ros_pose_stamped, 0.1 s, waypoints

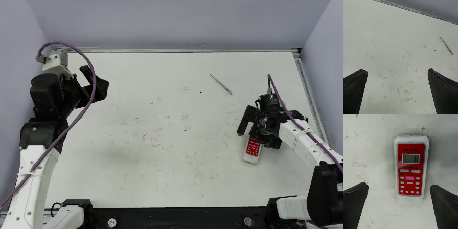R 276 -273 65, 40 -5 -91, -39 -91 -12, 90. L 333 259 302, 93 -18 -33, -3 -91 41, 90. Camera -153 26 947, 51 0 -86, -1 -100 0
right_pose: {position: {x: 0.2758, y: -0.2728, z: 0.0654}, orientation: {x: -0.956, y: 0.206, z: -0.208, w: 0.017}}
right_gripper: {position: 0.0897}
left_pose: {position: {x: 0.3334, y: 0.2588, z: 0.3022}, orientation: {x: 0.810, y: 0.104, z: 0.548, w: 0.182}}
left_gripper: {position: 0.0902}

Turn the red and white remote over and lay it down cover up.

right_pose: {position: {x: 0.2782, y: -0.2758, z: 0.0614}, orientation: {x: -0.952, y: 0.215, z: -0.215, w: 0.005}}
left_pose: {position: {x: 0.3334, y: 0.2588, z: 0.3023}, orientation: {x: 0.810, y: 0.104, z: 0.548, w: 0.182}}
